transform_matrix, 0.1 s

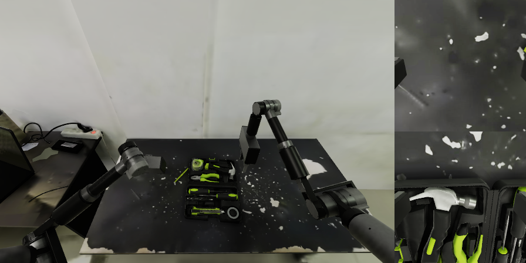R 621 -221 117, -12 2 -99, -99 4 12, 71. L 571 197 118, 34 -1 -94, -4 -100 -1, 78. Base. Camera 143 -1 774, 73 -1 -69, 0 -100 1
right matrix: -0.043 -0.992 -0.116 0.621 -0.999 0.041 0.024 -0.221 -0.019 0.117 -0.993 0.117; gripper: 0.071
left matrix: 0.939 -0.035 0.343 0.571 -0.035 -0.999 -0.007 0.197 0.343 -0.006 -0.939 0.118; gripper: 0.078
base: 0.000 0.000 0.000

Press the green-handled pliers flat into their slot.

right matrix: -0.053 -0.997 -0.048 0.618 -0.999 0.053 0.008 -0.268 -0.005 0.048 -0.999 0.118; gripper: 0.080
